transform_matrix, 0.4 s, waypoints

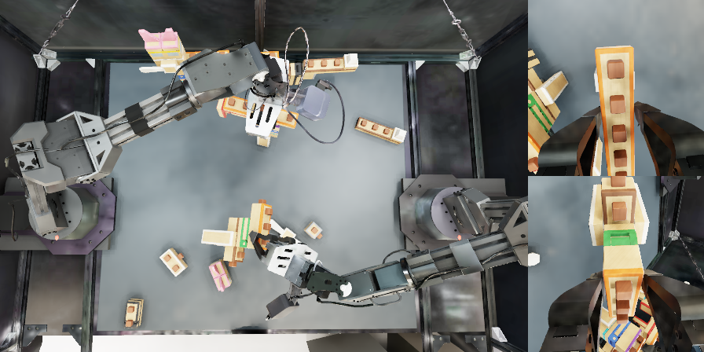R -49 -2 161, 34 69 -64, 17 62 76, 31. L 212 -20 190, -2 -16 -99, -97 25 -2, 31. Camera 0 0 850, 11 -2 -99, 0 -100 2
right matrix: -0.924 0.171 0.342 -0.049 0.371 0.624 0.688 -0.002 -0.096 0.762 -0.640 0.161; gripper: 0.031
left matrix: -0.252 -0.968 -0.024 0.212 -0.955 0.252 -0.156 -0.020 0.157 -0.016 -0.987 0.190; gripper: 0.031

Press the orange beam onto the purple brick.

right matrix: -0.924 0.171 0.342 -0.049 0.370 0.624 0.688 -0.002 -0.095 0.762 -0.640 0.161; gripper: 0.000
left matrix: -0.252 -0.968 -0.025 0.211 -0.955 0.252 -0.156 -0.019 0.157 -0.016 -0.987 0.184; gripper: 0.000
